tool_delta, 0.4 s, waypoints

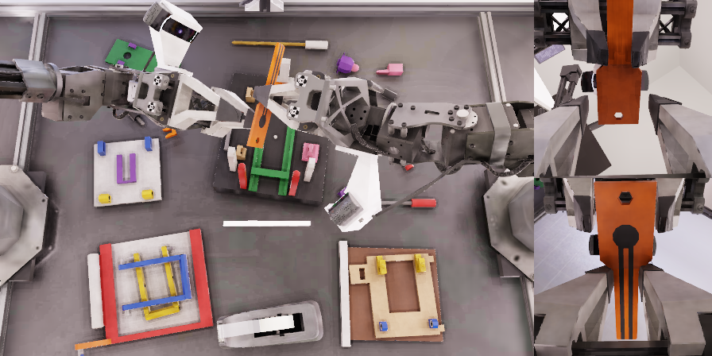R 15 483 250, -84 37 38, -48 -84 -24, 15. L -19 509 231, 84 -38 -39, -48 -85 -21, 41. Camera 798, 1 96 30, 100 -1 0

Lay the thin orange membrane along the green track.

R499453516524509503485 L501494440511502500499
